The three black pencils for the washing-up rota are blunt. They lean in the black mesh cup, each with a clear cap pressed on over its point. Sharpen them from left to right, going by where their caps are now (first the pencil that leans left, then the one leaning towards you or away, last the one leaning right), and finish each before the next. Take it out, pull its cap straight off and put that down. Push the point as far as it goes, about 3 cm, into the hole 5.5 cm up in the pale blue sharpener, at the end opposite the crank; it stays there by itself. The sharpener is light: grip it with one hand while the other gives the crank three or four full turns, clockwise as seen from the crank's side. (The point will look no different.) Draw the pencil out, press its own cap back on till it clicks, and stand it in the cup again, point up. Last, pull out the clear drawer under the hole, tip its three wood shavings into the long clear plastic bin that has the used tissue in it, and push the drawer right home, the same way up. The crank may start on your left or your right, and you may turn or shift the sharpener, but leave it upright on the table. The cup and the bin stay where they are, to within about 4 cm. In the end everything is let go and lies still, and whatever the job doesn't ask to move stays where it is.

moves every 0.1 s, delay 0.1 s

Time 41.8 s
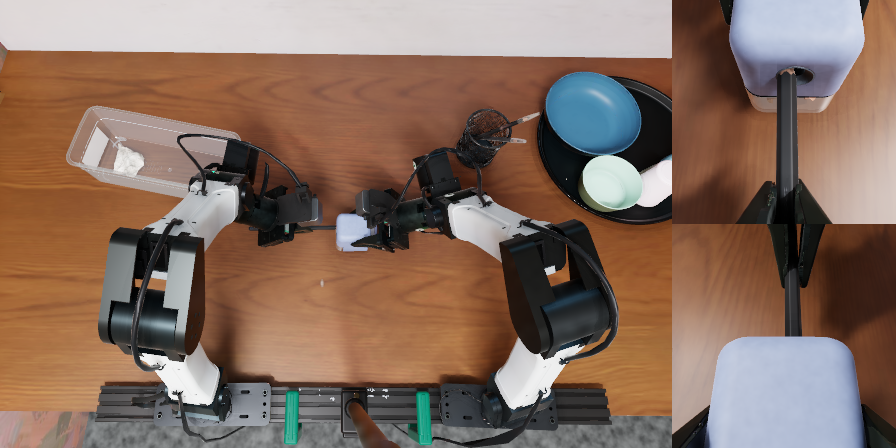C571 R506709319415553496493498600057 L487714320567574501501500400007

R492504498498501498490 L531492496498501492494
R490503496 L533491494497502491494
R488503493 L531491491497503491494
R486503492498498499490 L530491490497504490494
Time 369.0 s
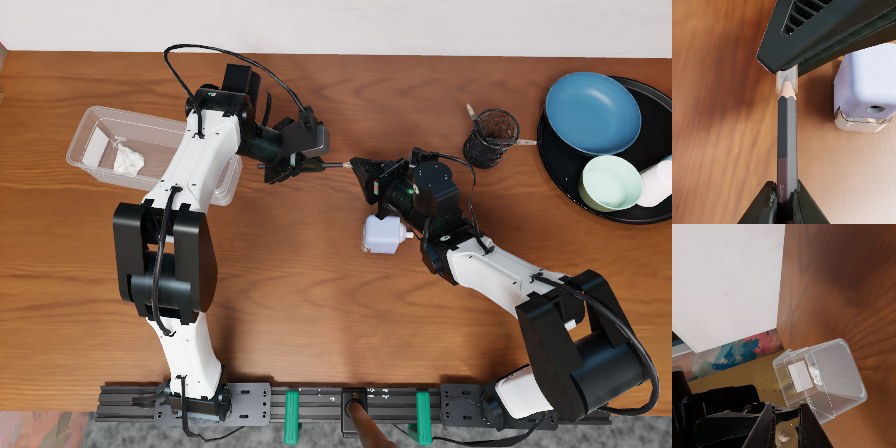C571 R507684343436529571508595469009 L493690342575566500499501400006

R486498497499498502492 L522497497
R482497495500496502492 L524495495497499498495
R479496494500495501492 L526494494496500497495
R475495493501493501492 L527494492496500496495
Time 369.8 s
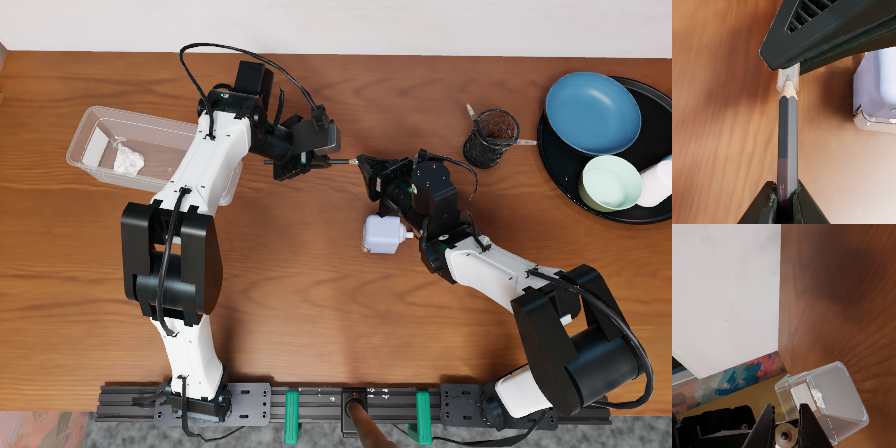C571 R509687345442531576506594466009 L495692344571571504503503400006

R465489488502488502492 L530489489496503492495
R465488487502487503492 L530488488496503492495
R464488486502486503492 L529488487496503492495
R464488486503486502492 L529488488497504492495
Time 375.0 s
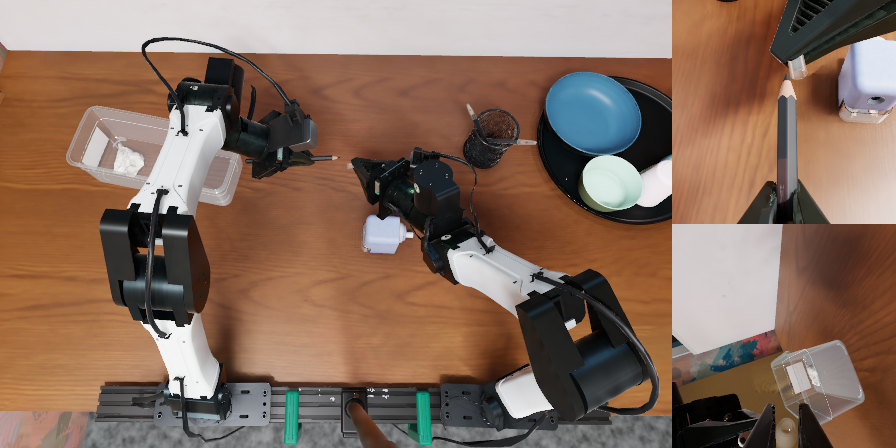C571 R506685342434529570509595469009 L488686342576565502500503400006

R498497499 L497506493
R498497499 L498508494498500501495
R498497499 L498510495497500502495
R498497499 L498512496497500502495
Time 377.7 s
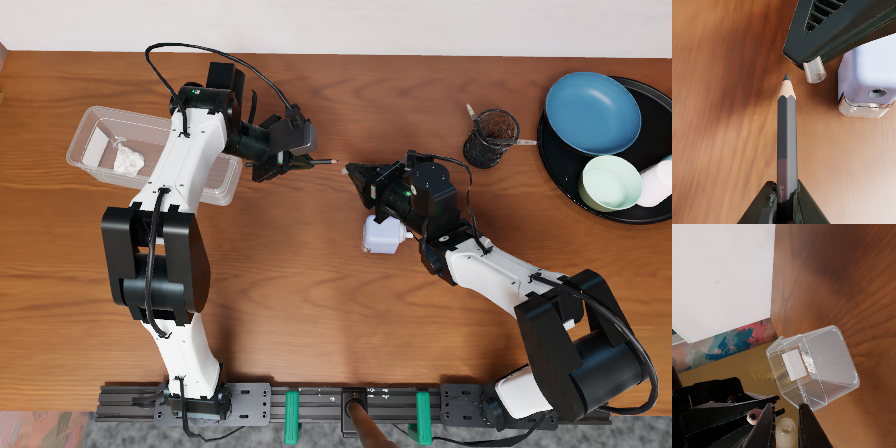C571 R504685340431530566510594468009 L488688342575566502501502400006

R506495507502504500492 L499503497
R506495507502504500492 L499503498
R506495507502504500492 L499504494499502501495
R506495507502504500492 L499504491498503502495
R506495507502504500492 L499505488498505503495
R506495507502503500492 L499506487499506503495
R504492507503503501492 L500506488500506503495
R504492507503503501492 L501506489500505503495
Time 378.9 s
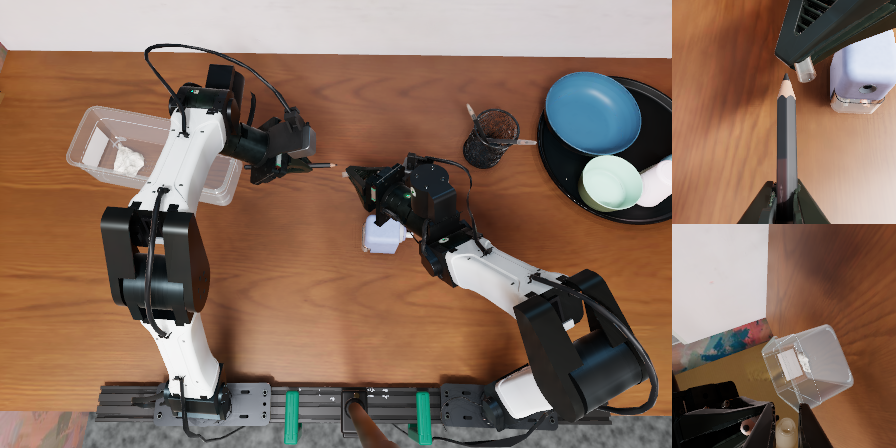C571 R504687339431531565511594467009 L487688340575566500498502400006

R503490508504503501492 L501506493500504503495
R503490508504503501492 L501506493500504503495
R503490508503503501492 L501506493500504503495
R503490508503503501492 L501506493500504503495
R503490508504503501492 L501506493500504503495
R503490508504503501492 L501506493500504503495
R503490508503503501492 L501506493500504503495
R503490508503503501492 L496499498501502502495
R503490508504503501492 L490493503501500500495
R503490508504503501492 L495493495502497498495
R502491506503502501492 L502495490503495497495
R499493502 L503495487502494497495
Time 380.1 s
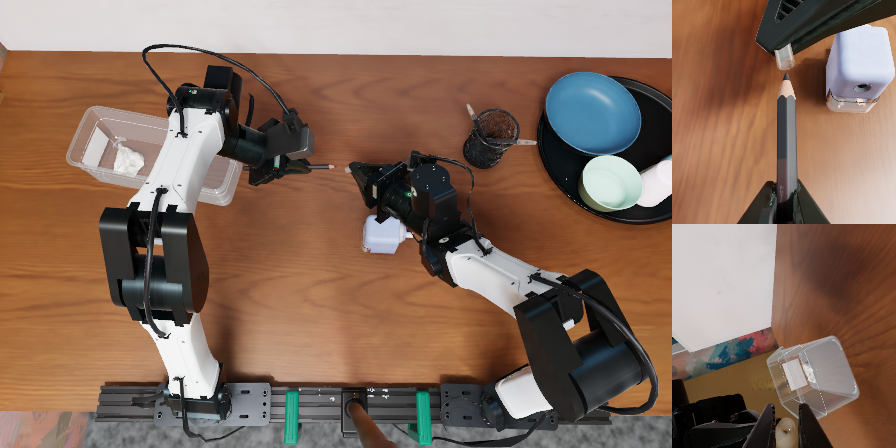C571 R505685341434529569510595469009 L486691338575566500499501400006

R498495501 L503482491502495497495
R498495501 L502474497504496497495
R498495501 L502481500504498498495
R498495501 L502488500503499498495
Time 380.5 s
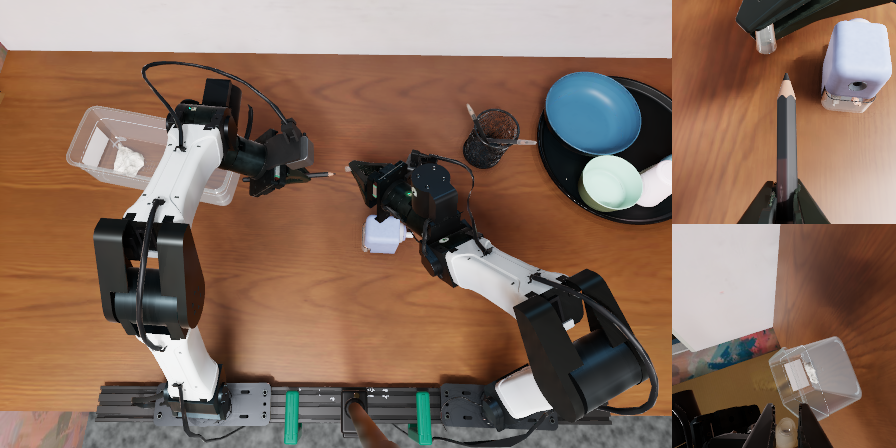C571 R505685341434529569510595469009 L486690336575566503504500400006

R498495501 L501493500
R498495501 L501496500502500499495
R499496500 L501497500
R499498500 L500499501501500500495
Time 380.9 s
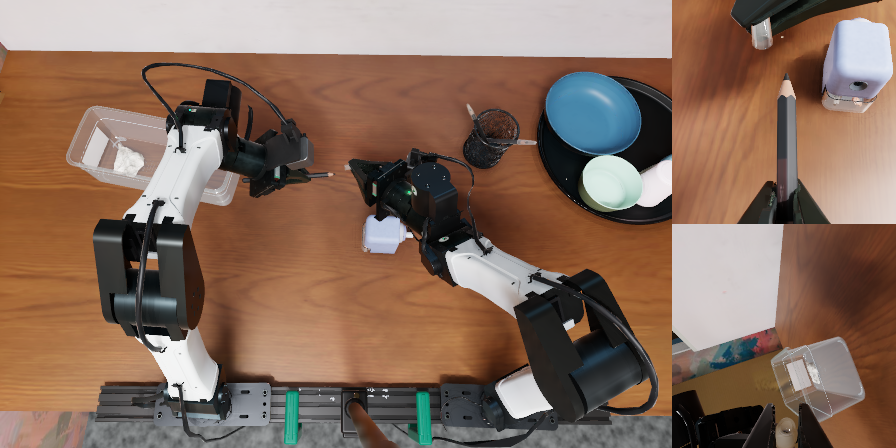C571 R505684342434528570509595470009 L486691336575566503504500400006

L500501501
hold
hold
L502499501
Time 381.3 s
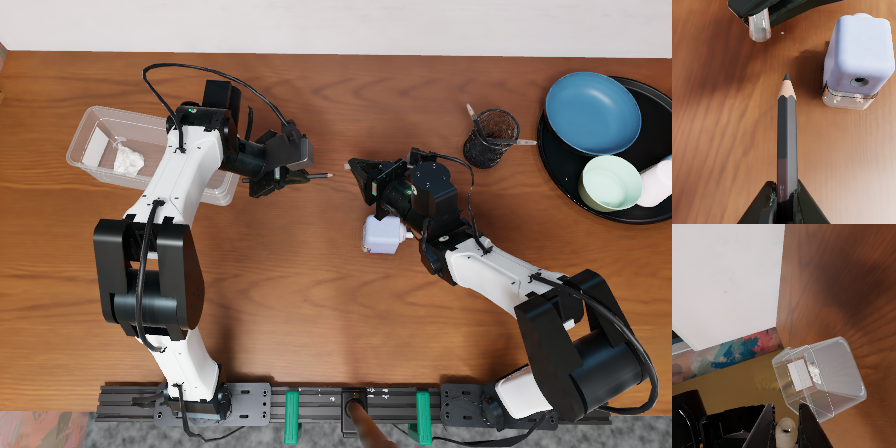C571 R505684342434528569509595470009 L486691336574567503504500400006

L502498501
L502498500
L501498500
L502498500
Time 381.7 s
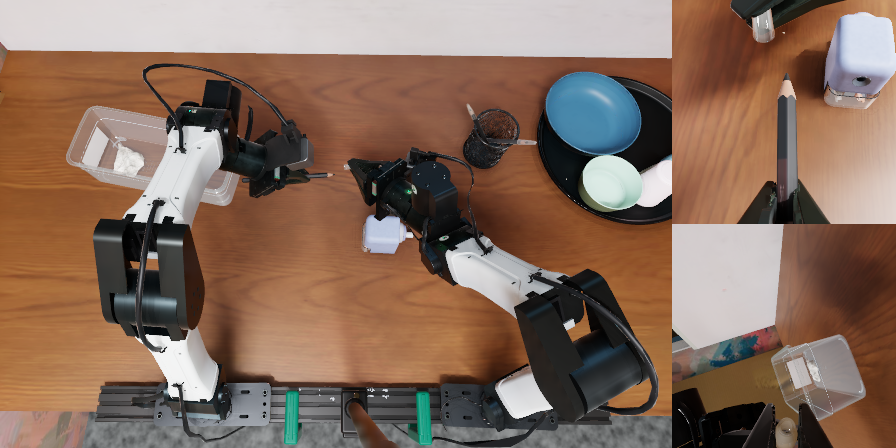C571 R505684342433528569509595470009 L486691336575567503504500400006

L502498500
L501498500
L502498500
L502498500
L502498500
L502498500
L501498500
L501498500
L502498500
L501498500
L501498500
L501498500
L501498500
L501497500
L501498500
L501498500
L502498500
L501498500
L506492504499498495495
L510487509498496491495
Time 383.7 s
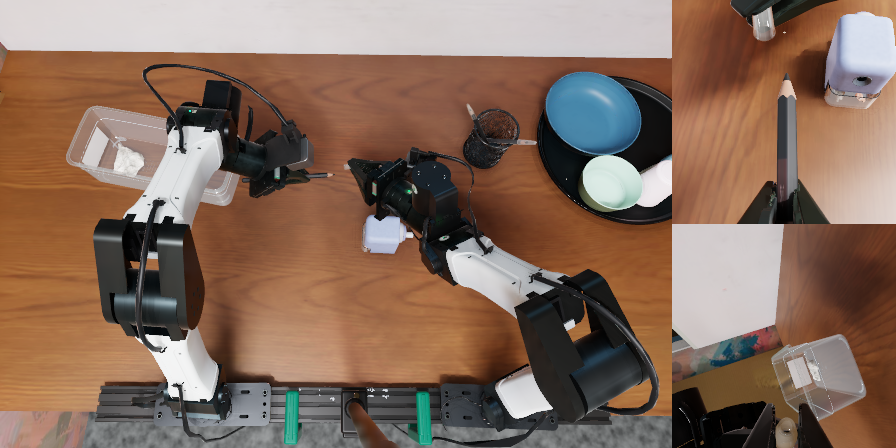C571 R505684342433528569509595470009 L486691337575566504504501400006

L512488508498496491495
L513490505498498493495
L511491501498499495495
R499502498 L509492500498500496495
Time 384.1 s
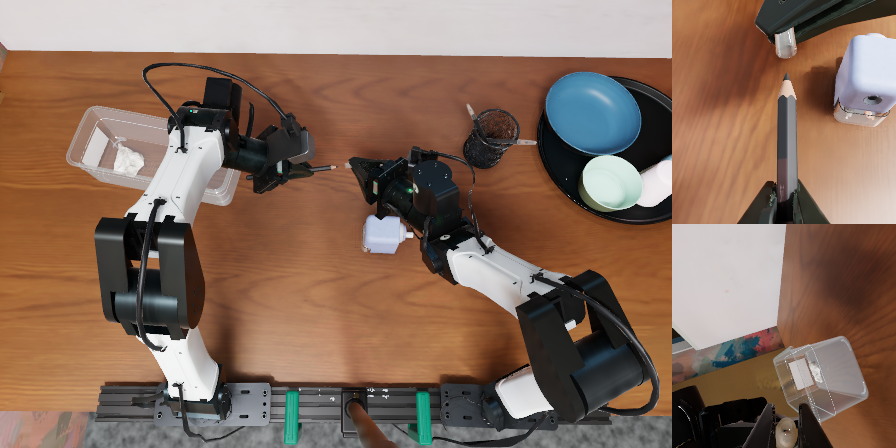C571 R505683342433528569509595470009 L488690339578563506508499400006

R499503498 L506494500500501498495
R499503498 L504495501502502499495
R498503498 L504495501
R499503498 L505495501
R499503498 L504495501
R499503498 L504495501
R499503498 L505495501
R498503498 L504495501
R499503498 L504495501
R499503498 L505495501
R499503498 L505495501
R499503498 L504495501
R499503498 L505495501
R500503498 L505495501
R500503499 L504495501
R500503499 L504495501
R500503499 L505495501
R500503499 L505495501
R500503498 L504495501
R500503499 L505495501
R500503499 L505495501
R499503498 L504495501
R499503498 L504495501
R500503499 L504495501
R500503499 L505495501
R500503499 L505495501
R500503499 L504495501
R500503499 L510492501501501496495
R500503499 L516488502500501494495
R500503499 L517488502500501494495
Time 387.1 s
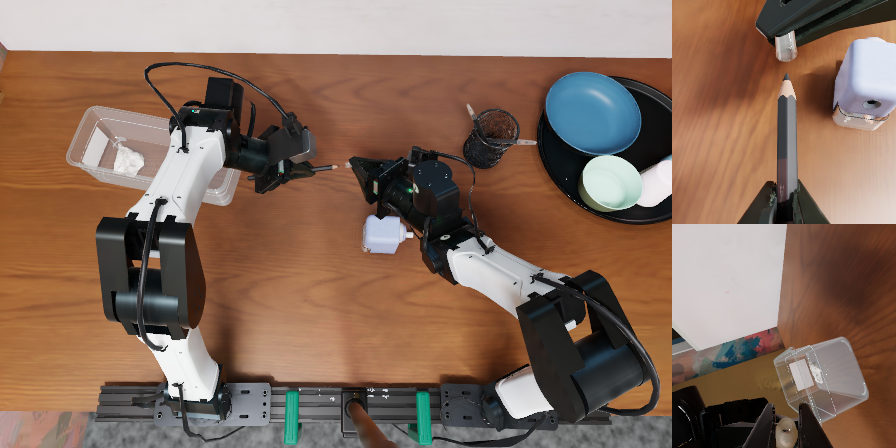C571 R506683343434528570509595470009 L489690339578562506508499400006

R499503498 L516488501500501494495
R498503497 L516489501500501495495
R497503497 L517490501501501496495
R492503495499498501492 L524489501501502496495
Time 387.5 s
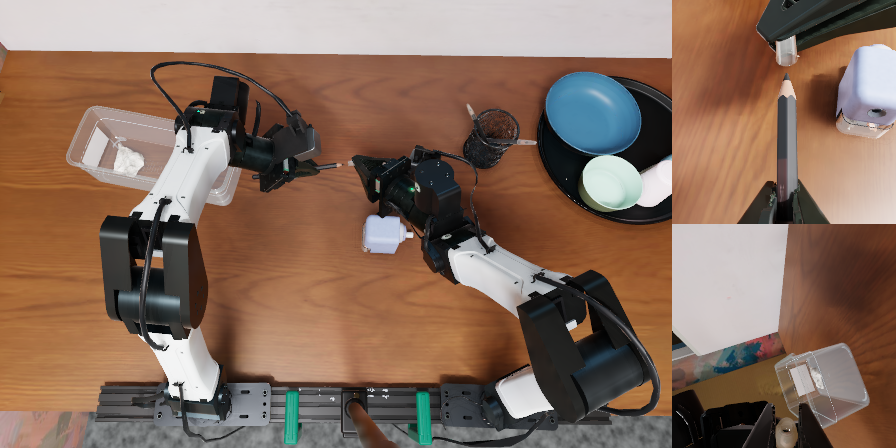C571 R507683344436528571508595470009 L491690340578562507510498400006

R488503494498497502492 L528488500501502496495
R485503492498496502492 L529488499500502496495
R480503490497494502492 L529487497499502496495
R476503489497493503492 L528487496499503495495
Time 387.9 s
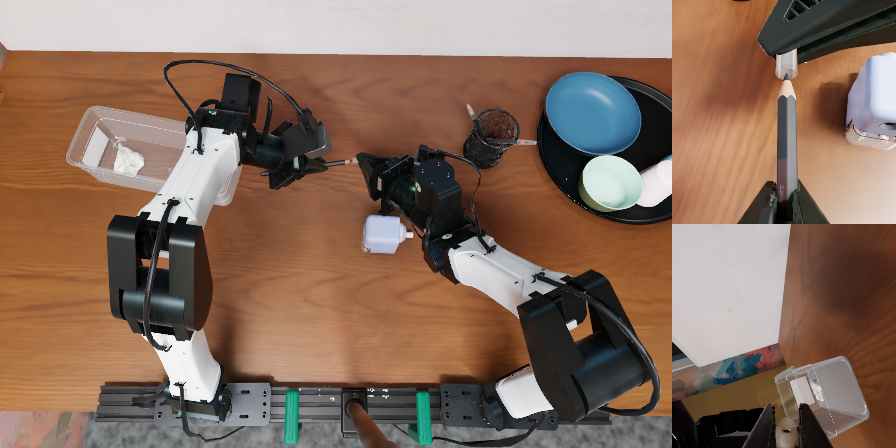C571 R508684344439529574510595470009 L495691341577564508510500401006

R475501490498493504492 L525485497499503494495
R472500489498492505492 L527485497500503493495
R470500489498492505492 L529483497500504493495
R467499487498491505492 L531483495499504492495
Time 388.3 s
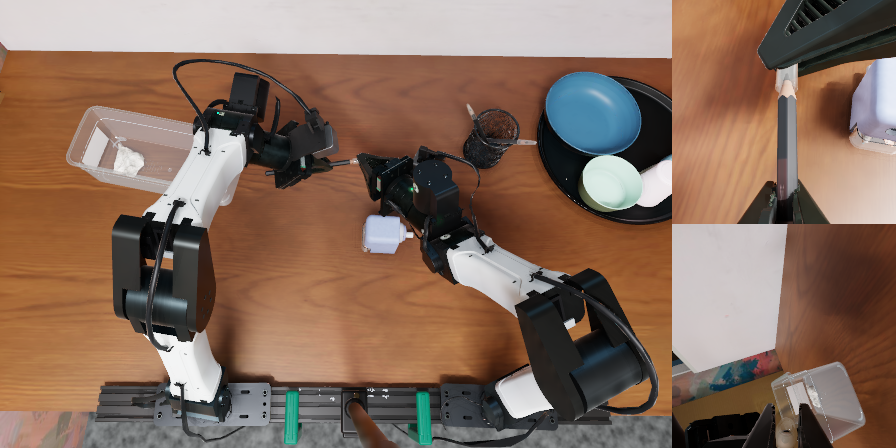C571 R509685345442530576510595470009 L496691343575565510512501401006

R464499486497490505492 L532482494498504492495
R464497485498489506492 L532481494498504491495
R463497484498488506492 L531481493497504491495
R463496484498487506492 L531480492497505490495
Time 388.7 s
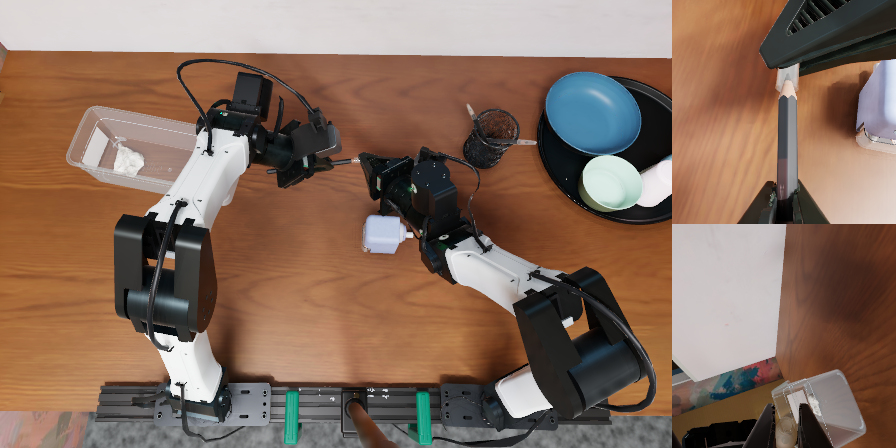C571 R510686346444531577509595469009 L496692343574567511513502401006

R463496484498487506492 L531480492497505490495
R462495483499487505492 L531480492498506490495
R462495483500486504492 L530479492500507490495
R463495483500486504492 L530479492500506490495
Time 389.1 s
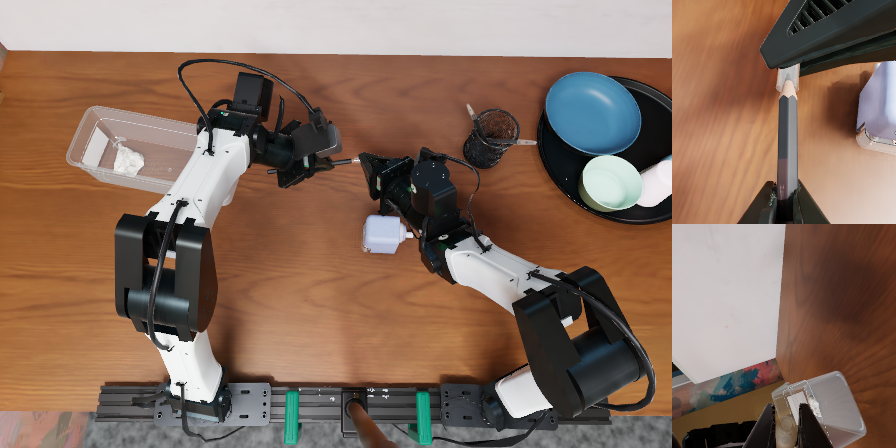C571 R510686346445531577509595469009 L497692343574567510513501401006

R462495483500486504492 L530479492500506490495
R462495483500486504492 L530479492499506490495
R462495483500485504492 L530479491499506490495
R462495483500485505492 L530479491499506490495
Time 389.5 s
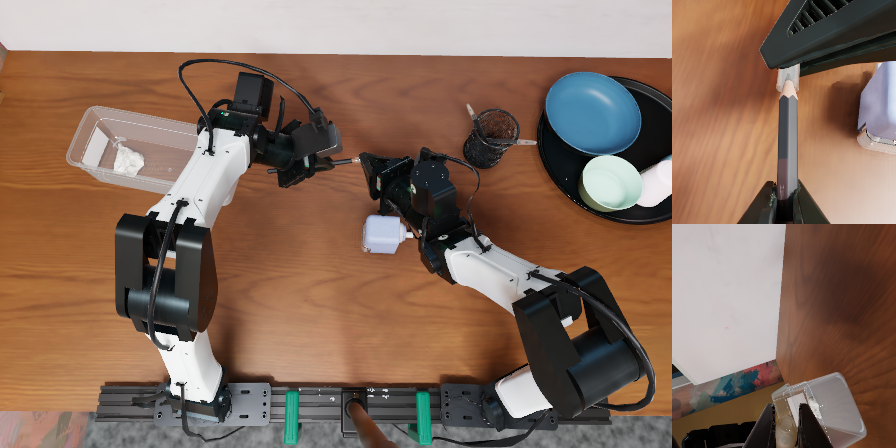C571 R510686346445531578509595469009 L497692343574567511513502401006

R462495483500485505492 L530479491499506490495
R462495483500485504492 L530479491499506490495
R462495483500485504492 L530479491499506490495
R462495483500485505492 L528479495504504491495
R462495483500485505492 L525479499510501492495
R460495481499484505492 L525477493508504489495
R457493479499482505492 L522471486503507488495
R457492478499482506492 L524473481489509489495
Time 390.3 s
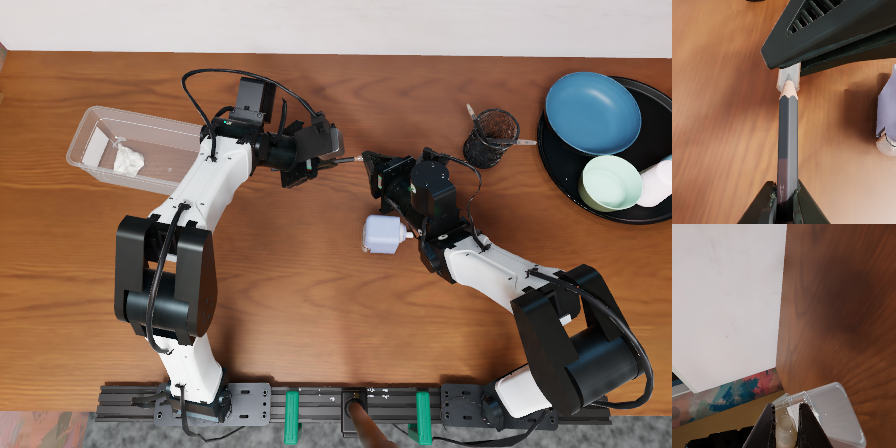C571 R511687347448531579509595469009 L498693345575564516512510401006

R457492479499482506492 L527477476478511490495
R461492482500484506492 L530479486483508491495
R466492485500487505492 L533483494492505492495
R473492489501490504492 L529480500503501492495
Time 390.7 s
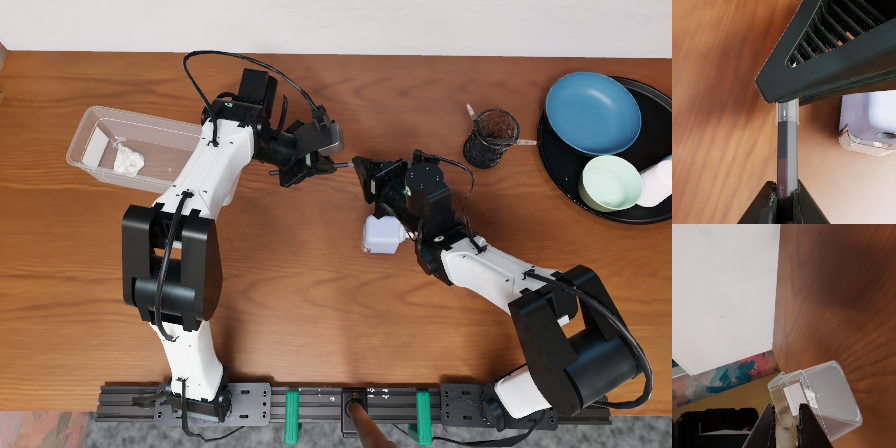C571 R507687345442531575510594468009 L498692342574567503510493401006

R473492489501489504492 L531476505510499490495
R465493487500488504492 L532477498507501490495
R451493481499485506492 L528476488500503492495
R450493480499484507492 L526476487498503493495
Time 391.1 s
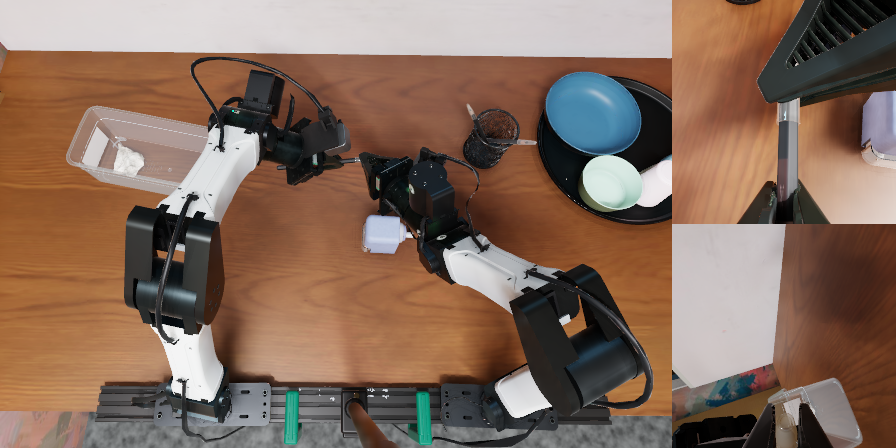C571 R510687347447531579511595470009 L501693345575565509510502401006

R451492480499484507492 L526475487498503492495
R452491479499483507492 L527474487498503491495
R452491479499483507492 L527474487498503491495
R452491479499483507492 L527474486498504491495
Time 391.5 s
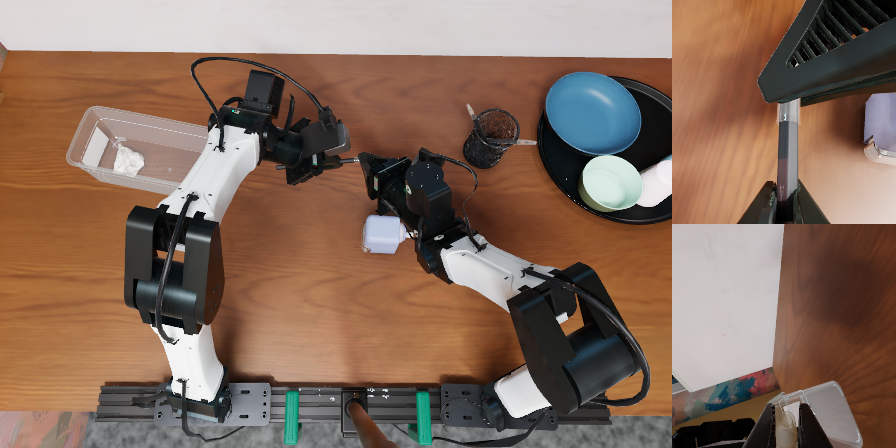C571 R510687347448532579511595469009 L500693345575566509510503401006

R452491479499482507492 L527474486498504491495
R452491479499482507492 L527474486498504491495
R452491479499482507492 L527474486498504491495
R452491479499482507492 L527474486498504491495
R452491479499482507492 L527474486498504491495
R477495489499482507492 L513481496499503490495
R502499500499482508492 L498489506500503489495
R500499499499482507492 L499488505500503489539
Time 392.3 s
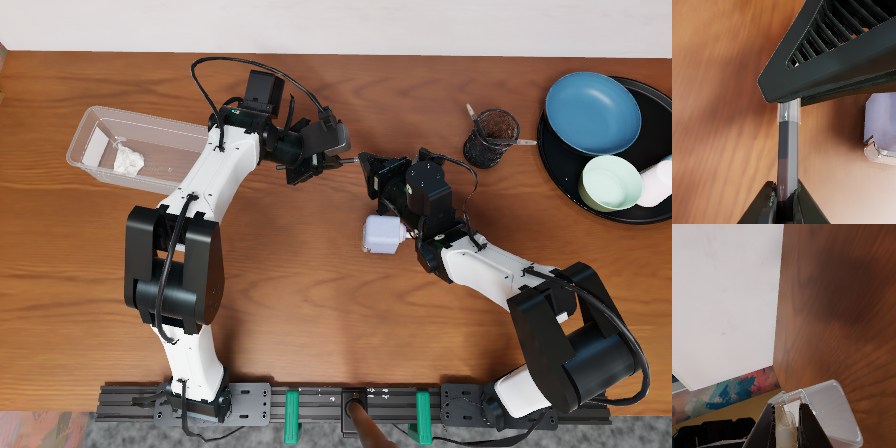C571 R510687347443531576510595470009 L501693345576565509510501401006

R494500496499486506492 L501489505501504490539
R491499495500491504492 L498490505502502494523
R493499498500494502492 L497492505502501497500
R496500499500496501492 L497495505
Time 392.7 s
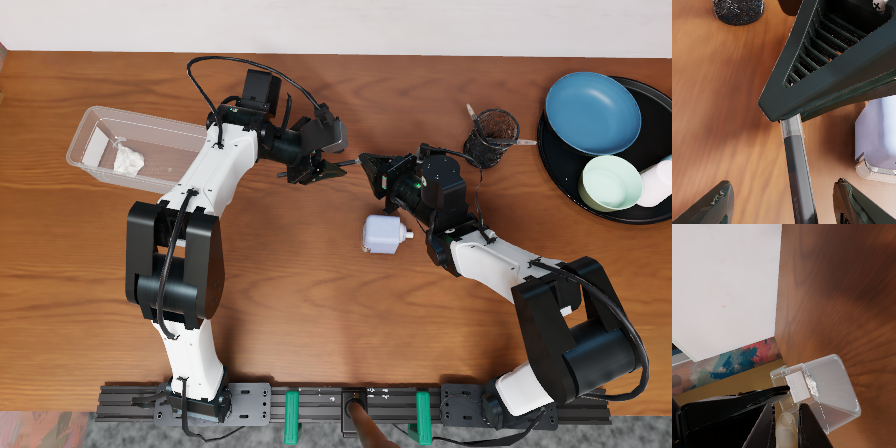C571 R510687346435529570509595469009 L502691344581558505507500400043

R497500501500497501492 L496496506
R497500501 L495497507
R498500502 L495497507
R498501502 L487473505504499500500
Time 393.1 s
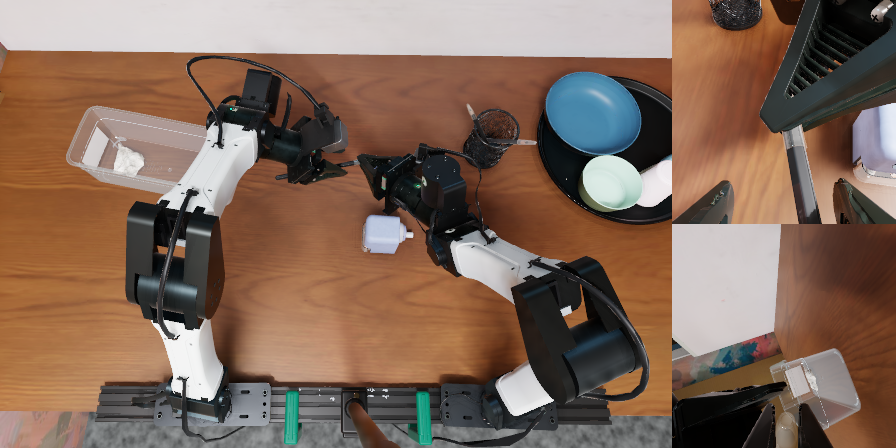C571 R509687346434529569509595469009 L503690344582558505506500400043

R498501502 L478448503506499500500
R499501503 L467443502508496497500
R500501504 L460445500510494494500
R519485515504501500492 L454452495510491491500
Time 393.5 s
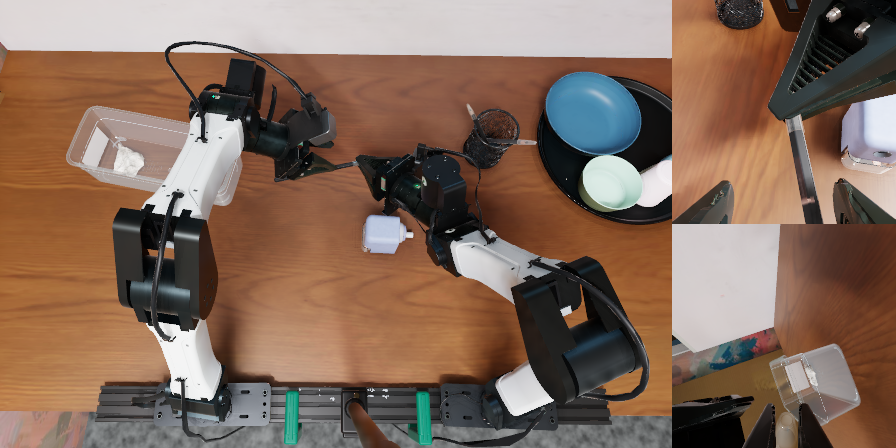C571 R509687345432528568509595469009 L494681344582557507510498401043

R537469526507502500492 L451459493510489489500
R559458525509508490492 L450466490508488487500
R567450514511511481492 L451468489507488486500
R569443504515513474492 L468471490506493490500
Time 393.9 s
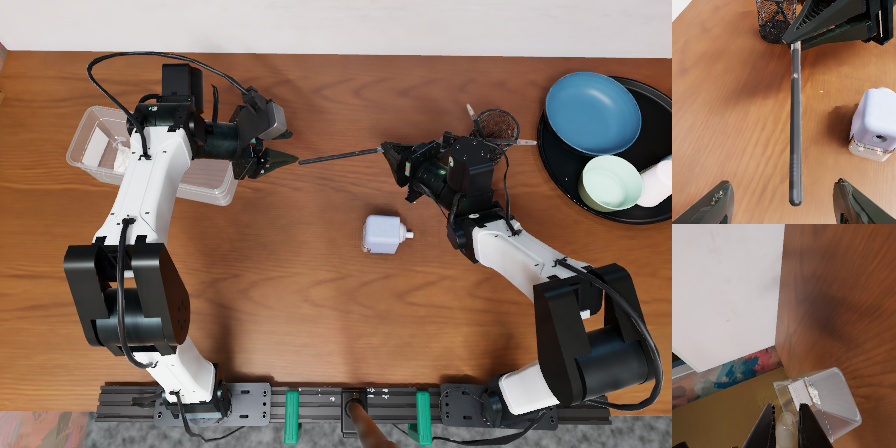C571 R525681350440535572513593466009 L477673343585547523525501403043

R572442504517515469492 L485473492507497494500
R576449505515517466492 L499490496503501497500
R579454505513518464492 L504505497499502499500
R580458507512518463492 L503507498
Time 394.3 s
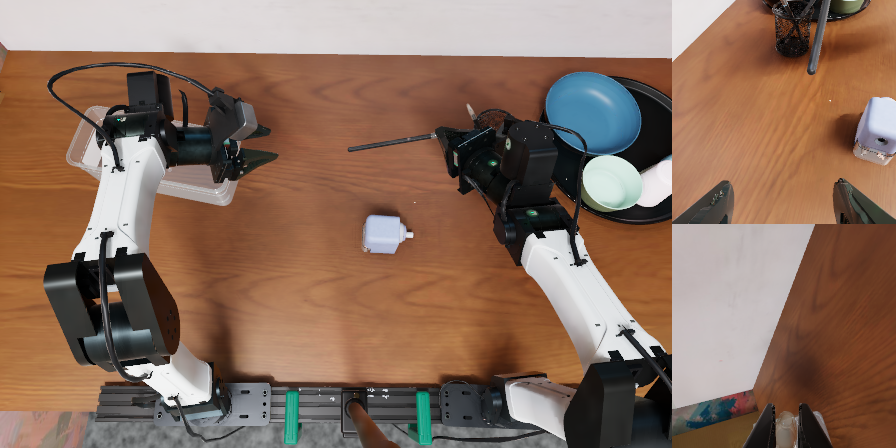C571 R547666349463541583535589471009 L473670342586543526528502404043

R580460507512518463492 L502507498
R579464508510519463492 L502504498
R579469507508520463492 L501502498
R579478510506520462492 L501501498
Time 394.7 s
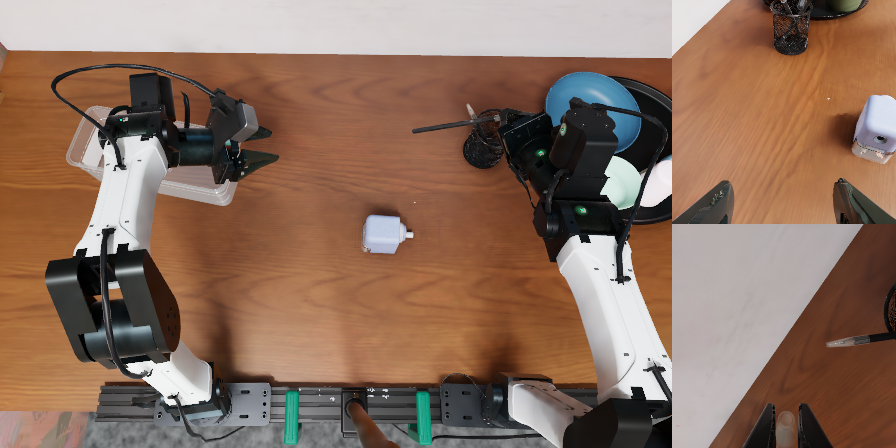C571 R571655351492540591557577471009 L473671342586543525528501404043

R580486513503520463492 L501501498
R567509510500517468492 L501501498
R553533505496514474492 L501501498
R529552500494509483492 L501501498
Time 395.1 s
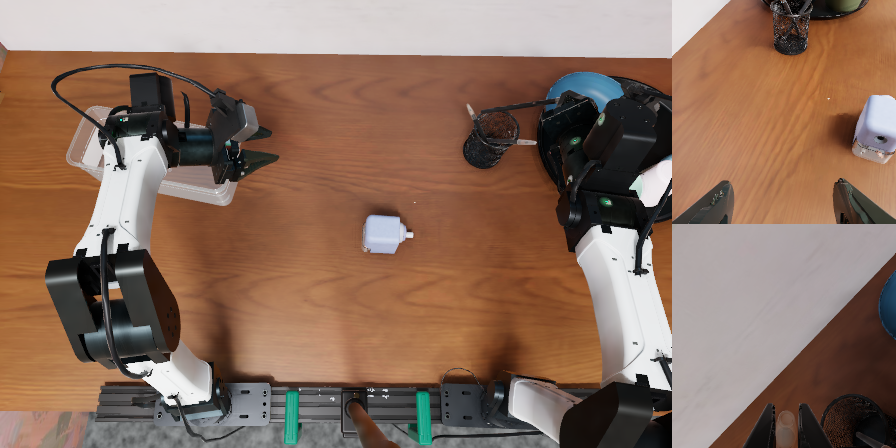C571 R591650355519529594573559467009 L473671342586543525528501404043

R513566498491505491492 L501501498
R505564501492503496492 L501501498
R502558505494503499492
R501554508494503499492
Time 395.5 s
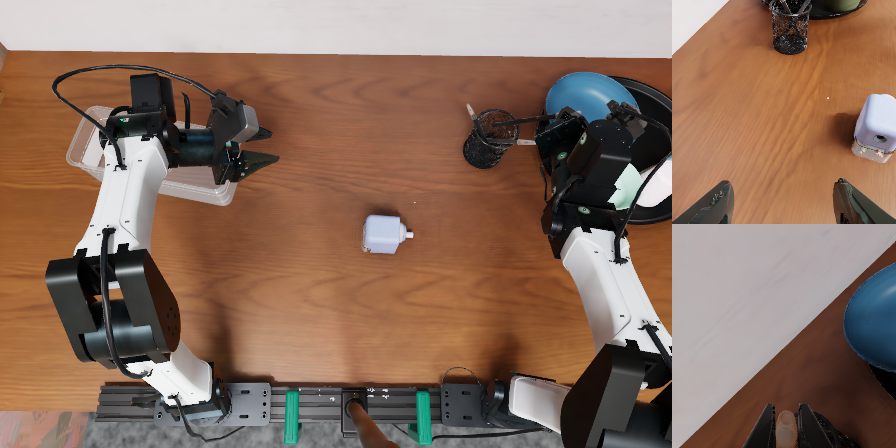C571 R594665356524530592576554463009 L474672342587543525527501404043

R499555509494503499492
R497553509494502499492
R496551507494502500492
R495548505495502500492
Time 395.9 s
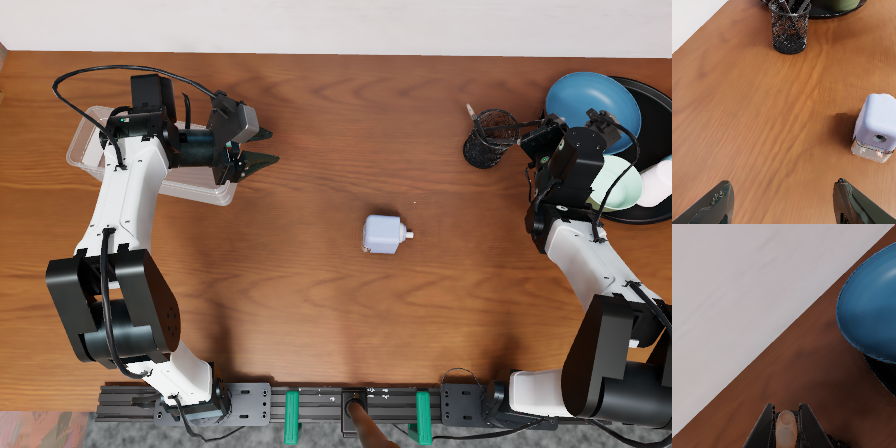C571 R593677361524531592576553462009 L474672342587543525527501404043

R494546504495502500492
R496537500495503500492
R496536495492502501492
R497536493491501500492
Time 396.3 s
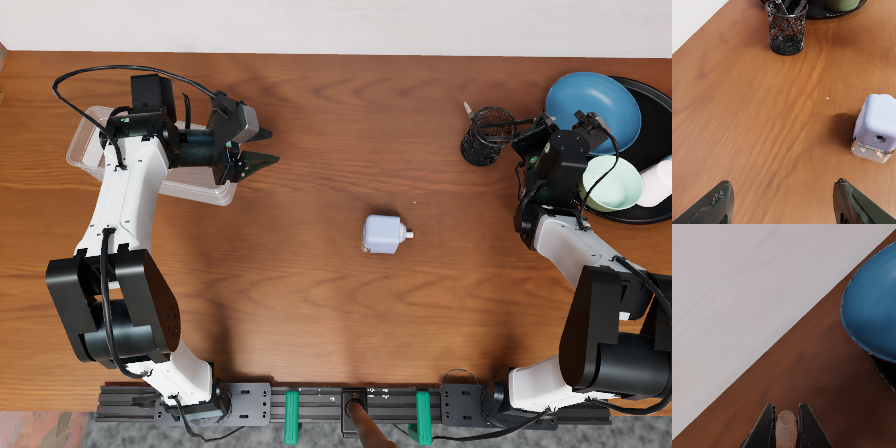C571 R592680364526527593576554463009 L474672342587543525527501404043

R497535493490500499492
R496536493490500499492
R496536493490500499492
R496535493490500499492
R496535493490500499492
R496535493490500499492
R496535493490500500492
R496535493490500500492
R496534493491500500492
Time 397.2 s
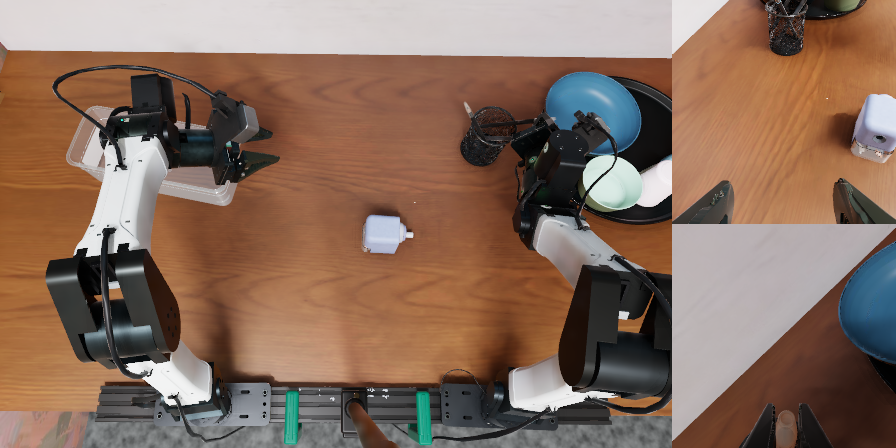C571 R592680363527527593576553463009 L474672342587543525527501404043

R496534493491499500492
R496534493491499500492
R500501498499499501492
R504469502507500502492
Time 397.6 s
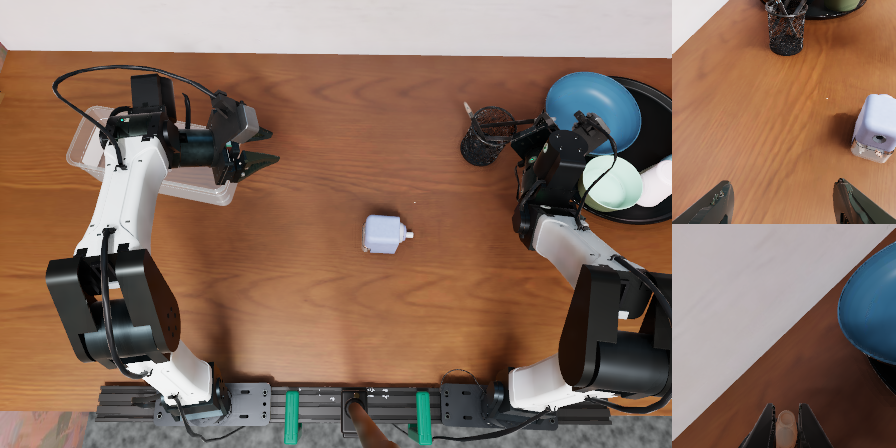C571 R593680363527526593576553463009 L474672342587543525527501404043

R501475509497500498492
R496482517488501494492
R496480524485502490492
R495480528484502487492
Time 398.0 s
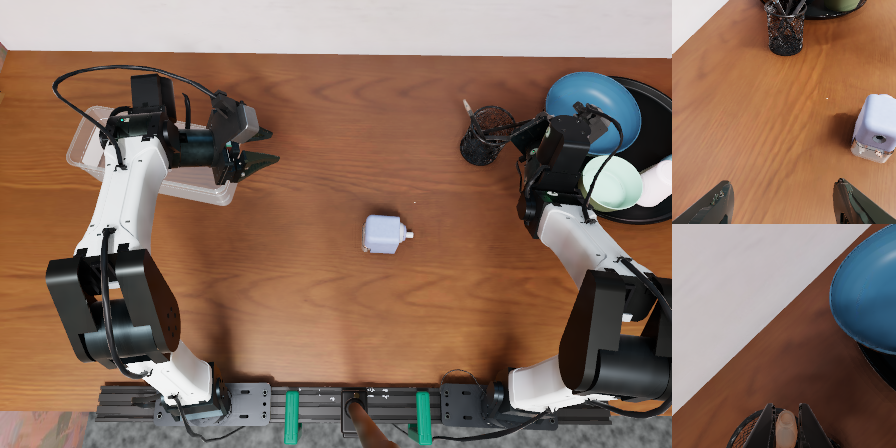C571 R591679366526541587577545455009 L474672342587543525527501404043

R497487528483503486492
R499491527484504486492
R501498521489504487492
R503504517492504489492
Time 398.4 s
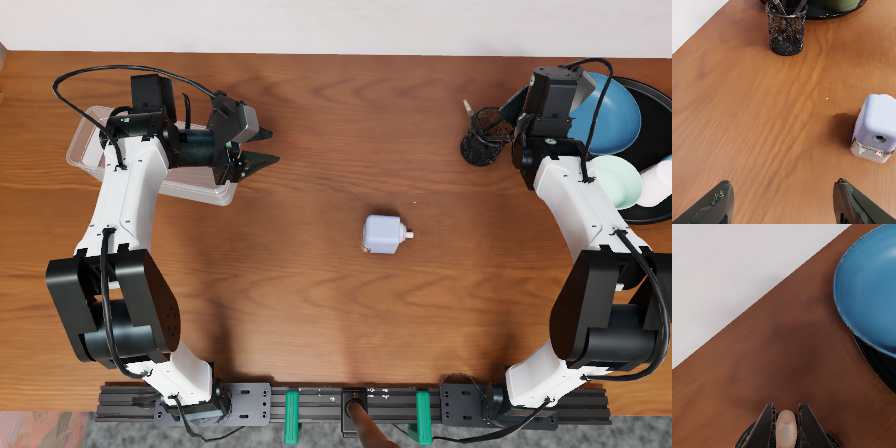C571 R587679374531555577581526448009 L474672342587543525527501404043

R504507512494504492492
R503506511496503493492
R503498510499502495492
R503491508501502496492
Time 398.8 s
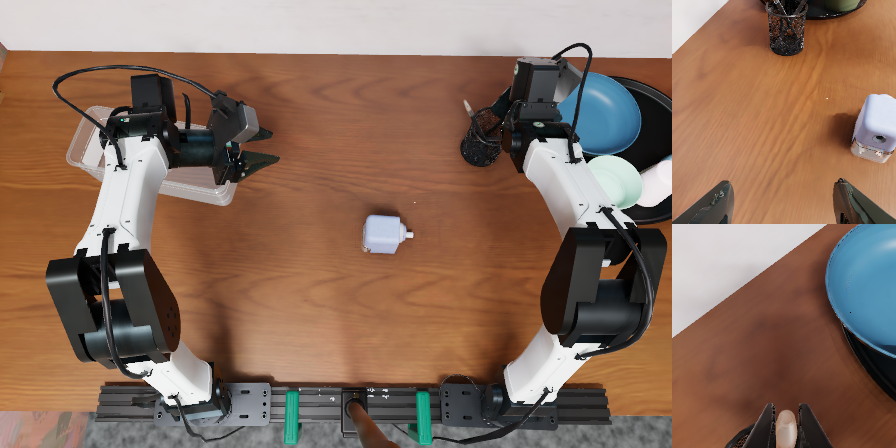C571 R587684376536560572582517445009 L474672342587543525527501404043

R503495504501502497492
R502502501500502497492
R502503501500502497492
R502503501
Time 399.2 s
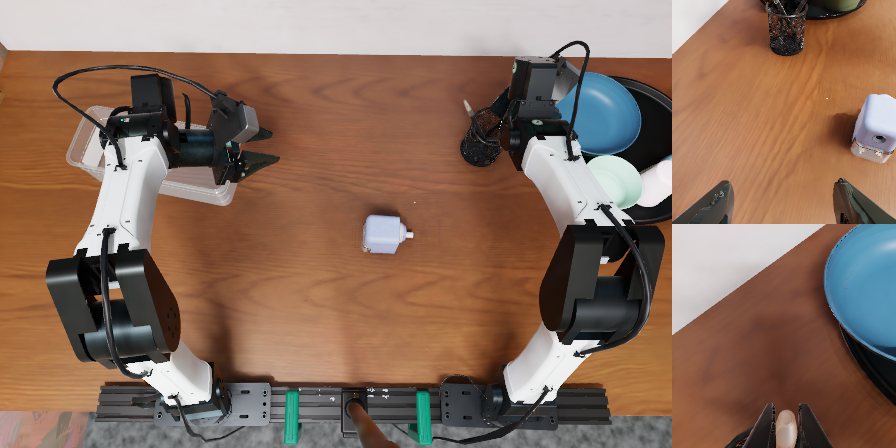C571 R588684376537560571581517444009 L474672342587543525527501404043

R502503501
R502503501
R502503501
R501503501
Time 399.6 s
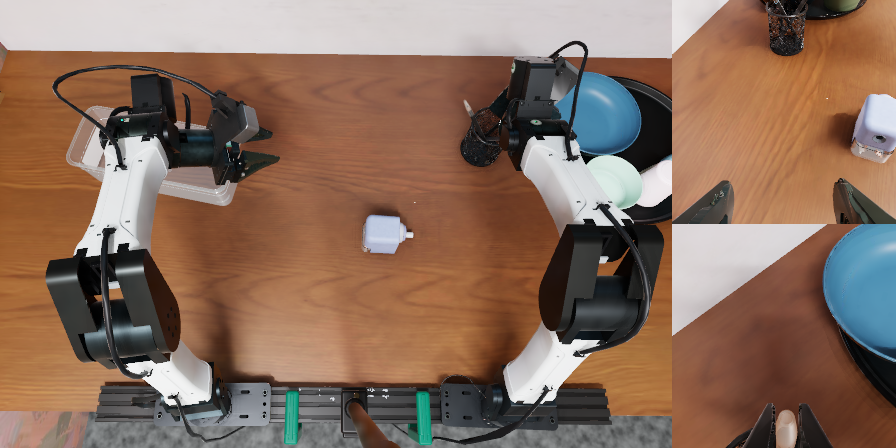C571 R588684376538559571581516444009 L474672342587543525527501404043

R501502500
hold
hold
hold
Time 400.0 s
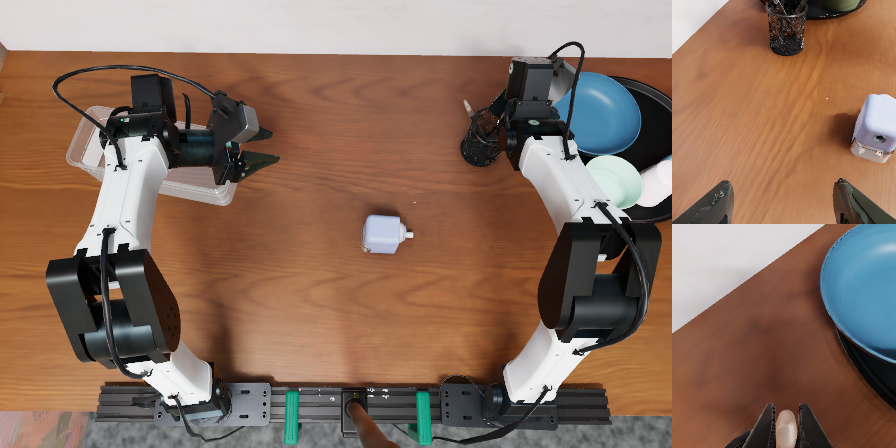C571 R588684377539559571581515443009 L474672342587543525527501404043

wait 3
R500500500500500500526
R500500500500500500526
R500500500500500500518
hold
hold
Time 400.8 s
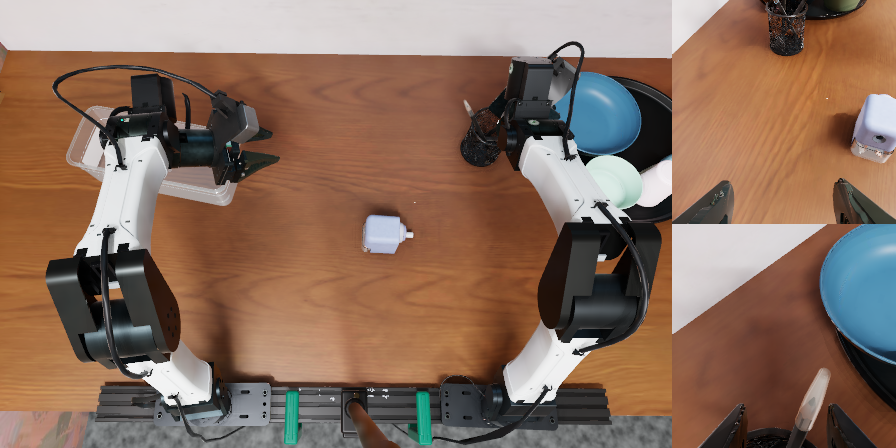C571 R588684377539559571581515443033 L474672342587543525527501404043

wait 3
R495482490502500501500
R491463480504501502500
R487454473504501502500
R487443473507501502500
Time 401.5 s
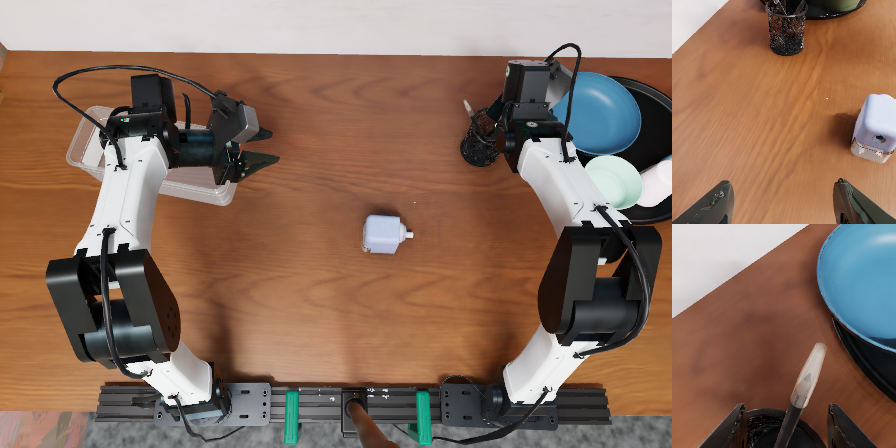C571 R585682372538561570582513444034 L474672342587543525527501404043

R487456473508491501500
R486476471507480499500
R481492469504470497506
R476497469502465496506
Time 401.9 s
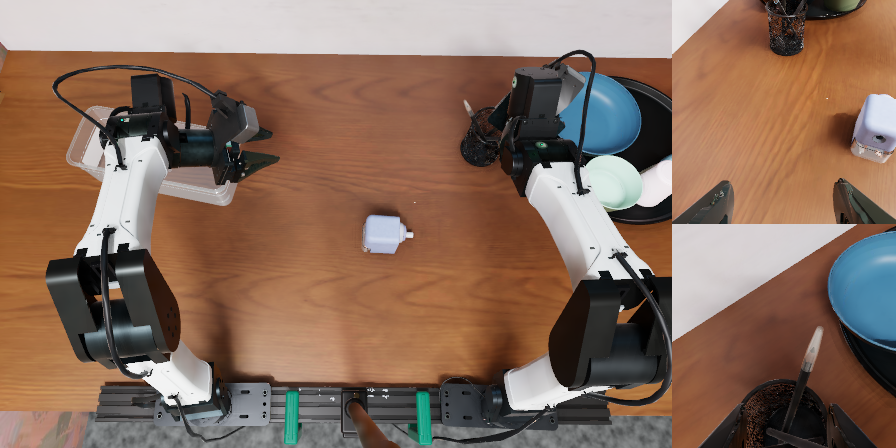C571 R580673364528555579589516457036 L474672342587543525527501404043

R475495469502463496506
R472493470503462496500
R470492470504460496500
R469492469505460497500
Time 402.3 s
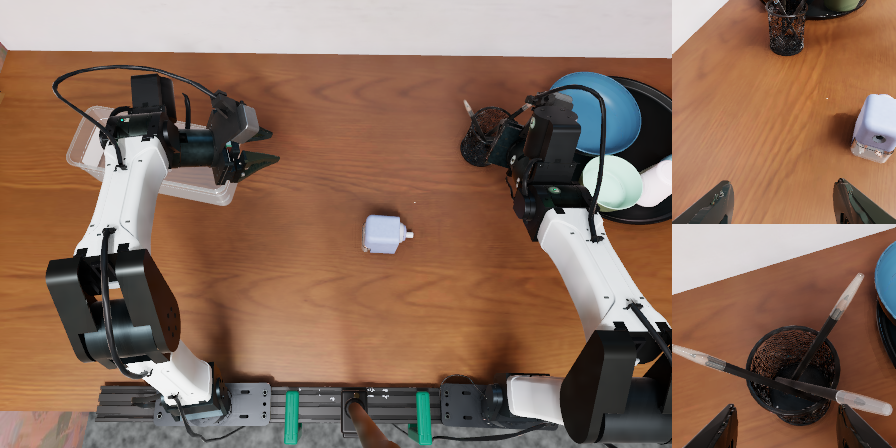C571 R573676353502555584599512490042 L474672342587543525527501404043

R468495468505459497508
R467496468505459497508
R467498469505459497508
R467499469505459498500
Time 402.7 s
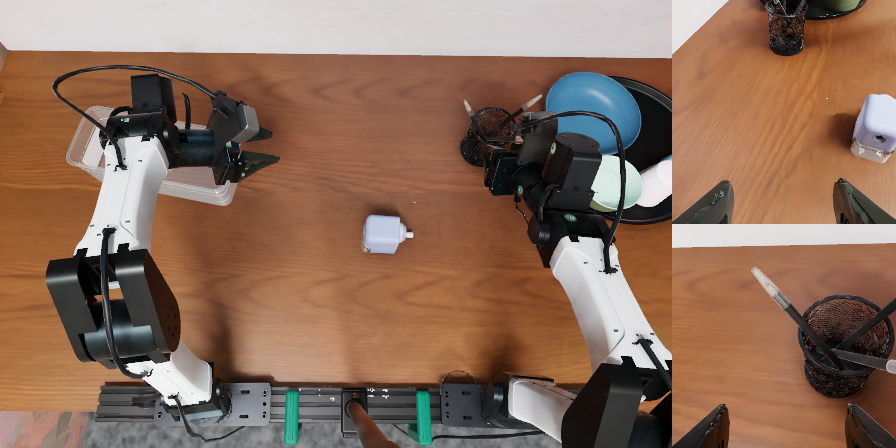C571 R566678344473555579596509526051 L474672342587543525527501404043

R468501474505459498507 L509506492502502501505
R469503479506459499505 L517512484504504503505
R469505481506459499507 L524522480503506503508
R471504482507460500505 L524527481501505503506
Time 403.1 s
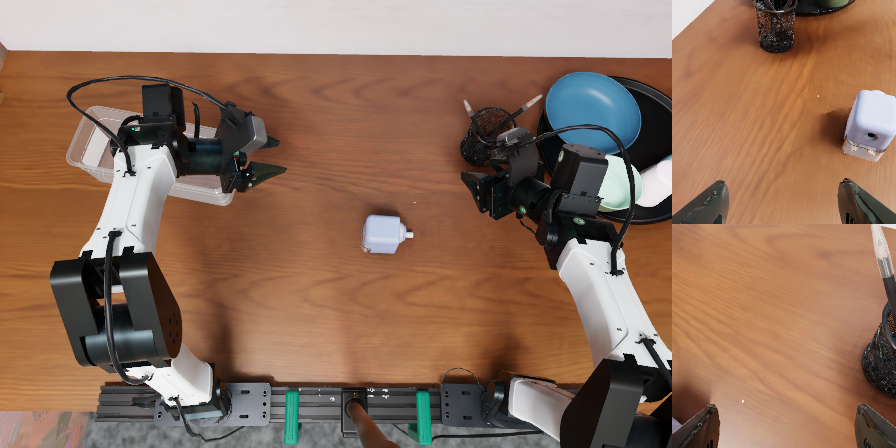C571 R557685336447558561579509560060 L479676337588543521522503403050

R470497485511459500508 L522541482497505504508
R469493488514459501506 L521551483494505504505
R470495489515460501509 L521550483496505505507
R472496489515461502507 L522550483496505505505
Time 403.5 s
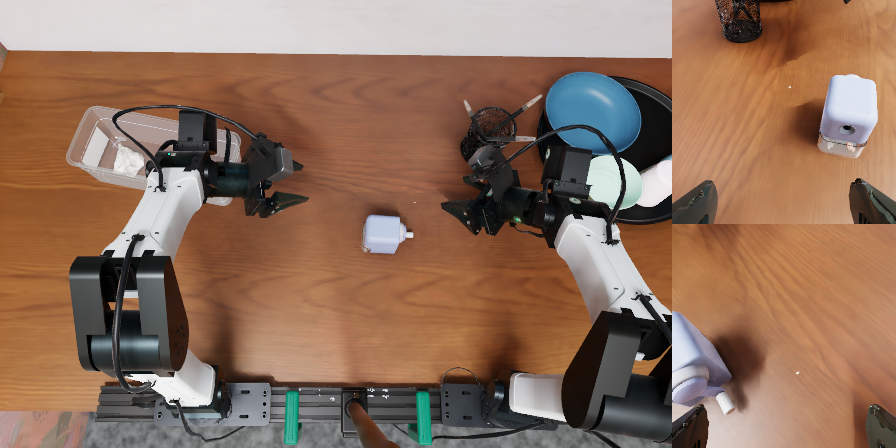C571 R549692329428559536552510585071 L488689330588545514514502401059

R472497490515461502510 L522549482496505505508
R472498492516461503507 L522547482496505505506
R474501493516461502509 L521547482496505505507
R476504493516462501506 L521547482496505505505
